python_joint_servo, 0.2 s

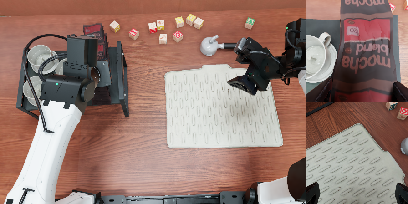R joints -7 94 86 -66 -37 -63, 360 -202 226, 31 55 -77, 87 -50 -1, 78. L joints -11 81 78 -50 -12 -12, 370 213 262, 62 9 -78, 10 -99 -3, 56. Camera 25 36 895, 35 2 -94, -3 -100 -3
right.servo_j([-0.124, 1.649, 1.497, -1.143, -0.637, -1.098])
right.gripper.move(0.078)
left.servo_j([-0.192, 1.410, 1.360, -0.868, -0.213, -0.207])
left.gripper.move(0.056)

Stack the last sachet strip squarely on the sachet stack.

left.servo_j([-0.192, 1.410, 1.359, -0.868, -0.213, -0.207])
left.gripper.move(0.074)
